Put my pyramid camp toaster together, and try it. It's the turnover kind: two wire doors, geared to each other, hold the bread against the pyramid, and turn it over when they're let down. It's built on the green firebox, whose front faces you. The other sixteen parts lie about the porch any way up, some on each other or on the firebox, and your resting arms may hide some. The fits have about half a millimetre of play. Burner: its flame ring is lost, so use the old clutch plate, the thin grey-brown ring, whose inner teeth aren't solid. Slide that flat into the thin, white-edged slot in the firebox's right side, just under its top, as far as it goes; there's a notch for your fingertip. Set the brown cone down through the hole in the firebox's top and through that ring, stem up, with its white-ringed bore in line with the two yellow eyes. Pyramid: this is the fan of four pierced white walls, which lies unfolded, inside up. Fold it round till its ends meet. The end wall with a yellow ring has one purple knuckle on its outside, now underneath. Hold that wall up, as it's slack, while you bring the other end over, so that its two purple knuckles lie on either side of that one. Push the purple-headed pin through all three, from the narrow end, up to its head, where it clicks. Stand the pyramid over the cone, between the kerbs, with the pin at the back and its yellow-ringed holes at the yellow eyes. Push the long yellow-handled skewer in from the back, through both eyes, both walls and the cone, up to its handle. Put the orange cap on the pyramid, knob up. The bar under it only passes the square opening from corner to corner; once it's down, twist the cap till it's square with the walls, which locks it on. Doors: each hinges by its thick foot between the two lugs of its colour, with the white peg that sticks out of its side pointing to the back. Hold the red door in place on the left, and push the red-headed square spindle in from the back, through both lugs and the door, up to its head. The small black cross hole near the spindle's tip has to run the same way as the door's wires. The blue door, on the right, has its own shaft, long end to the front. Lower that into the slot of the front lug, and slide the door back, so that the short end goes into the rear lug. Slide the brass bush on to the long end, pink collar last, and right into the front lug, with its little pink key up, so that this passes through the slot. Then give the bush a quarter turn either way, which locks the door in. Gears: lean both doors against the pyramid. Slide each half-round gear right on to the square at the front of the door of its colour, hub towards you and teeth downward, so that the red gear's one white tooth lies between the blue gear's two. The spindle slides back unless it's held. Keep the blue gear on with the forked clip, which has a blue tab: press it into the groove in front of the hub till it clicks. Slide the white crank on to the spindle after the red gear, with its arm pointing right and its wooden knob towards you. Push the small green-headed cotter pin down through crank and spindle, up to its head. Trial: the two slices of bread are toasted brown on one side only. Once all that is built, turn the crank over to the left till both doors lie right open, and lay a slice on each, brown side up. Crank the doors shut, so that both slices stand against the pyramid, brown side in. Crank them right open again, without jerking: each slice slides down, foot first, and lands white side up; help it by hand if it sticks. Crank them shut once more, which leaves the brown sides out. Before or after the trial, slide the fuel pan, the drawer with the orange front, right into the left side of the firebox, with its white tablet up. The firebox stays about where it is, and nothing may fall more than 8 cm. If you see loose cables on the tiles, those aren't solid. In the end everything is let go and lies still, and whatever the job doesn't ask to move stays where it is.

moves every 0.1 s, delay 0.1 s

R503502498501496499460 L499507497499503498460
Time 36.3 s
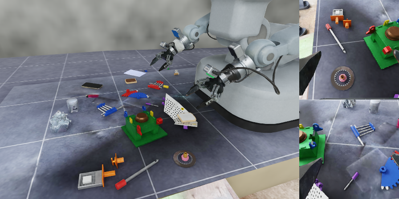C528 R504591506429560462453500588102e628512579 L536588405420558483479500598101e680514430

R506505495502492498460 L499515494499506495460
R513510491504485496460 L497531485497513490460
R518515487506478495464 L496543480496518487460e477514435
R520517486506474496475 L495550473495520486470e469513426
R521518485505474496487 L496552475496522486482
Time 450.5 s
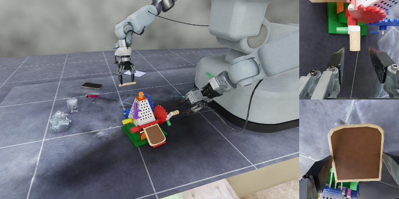C528 R468616498509594468578514562075e522509580 L533611430439572533458435564037e636502358

R508511441500506493490
R509514443501506493490
R509517445501505493490
R506516456501504494490e498522455
R505514466501504495490e503520460
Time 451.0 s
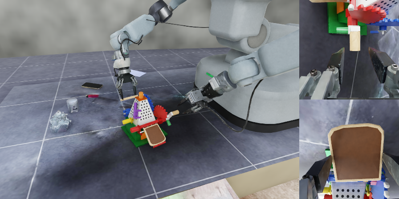C528 R473623469518593468583503555075e518521559 L533611430439572533458435564037e636502358

R503510478500504496490
R502507487500502498490
R499503497
R498500499e504505495
R498499500e504504496
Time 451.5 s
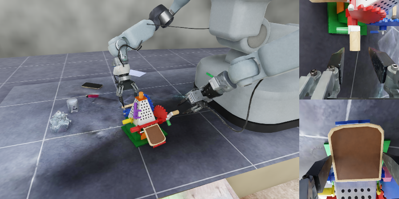C528 R474626463519593468585500552075e519526549 L533611430439572533458435564037e636502358

R501499498
hold
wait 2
R499501498
R500504496499500499490
R499505496
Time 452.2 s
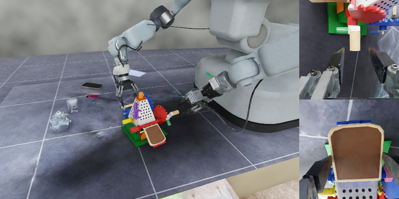C528 R475627462520592467585500552075e521528547 L533611430439572533458435564037e636502358

R499506498e511512488
R499506497e514514488
R504506495
R502506498
R502507498
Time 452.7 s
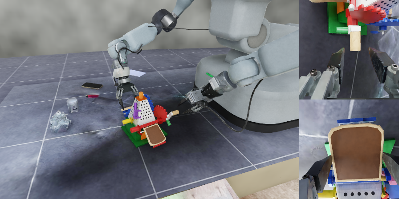C528 R475629461521592467585500552075e524531543 L533611430439572533458435564037e636502358

R501505498e507506493
R502505499e507506493
R502504498
R501504500
R500502500
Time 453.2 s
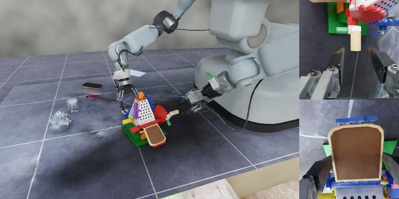C528 R476631460521592467585500552075e525532541 L533611430439572533458435564037e636502358

hold
hold
R499501501500500500514
R499501501500500500512
R499500500500500500510
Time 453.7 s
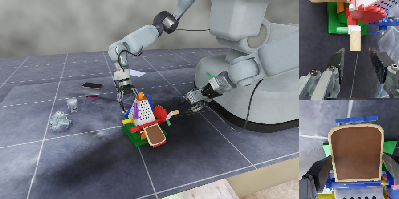C528 R476632460521592467585499552083e525532541 L533611430439572533458435564037e635502358

R499500500
hold
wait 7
R499493502 L499499501494500497500
R497486505 L499498502488500494500
R496477509497496502500 L496493508491500495500
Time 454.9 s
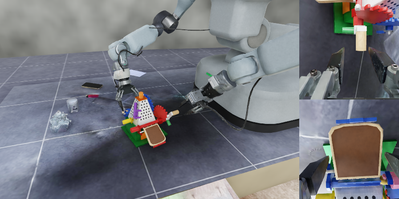C528 R475629461521592467585500552085e525532543 L533612429443578525454444569037e635503359

R496472511494491504500 L496494508494500496500
R499477511490485507500 L498497504496501498500
R503484508488480509500 L498497504
R505488510488479510517
R504487510487479511517
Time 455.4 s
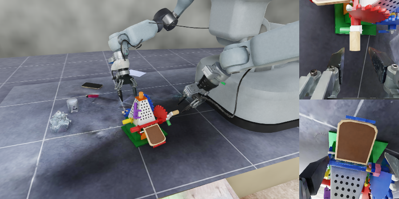C528 R473619466520588456567521572089e526529556 L532610431446581521453450572037e633506360

R505487510486478513512e509495527
R505487511486477514500
R505486511486477515500
R503486511486478515500
R506488517488477517500
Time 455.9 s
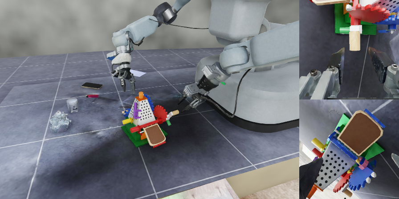C528 R473611469518579441529553580101e522517570 L532610431446581521453450573037e632506360

R509488520487475519500e452414517
R510488530486474521500e473437517
R510487530485474522500e489458516
R511485523485475522500e498474514
R509486516486478521500
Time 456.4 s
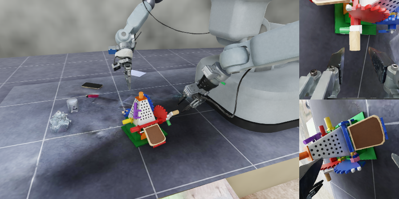C528 R475604476517569429475573564101e509492578 L532610431446581521453450573037e632506360

R506486512487482520500
R504487511487484520500
R504487512487485521500e503491508
R504488512487485521500e502493506
R504488514488485522500
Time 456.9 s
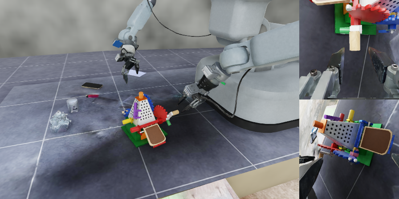C528 R478596481517555419432566531101e511488584 L532610431446581521453450573037e632506360

R502488513488487523500
R503489513488488524500
R504488513487488524500
R502488512488489523500
R501489512489490523500
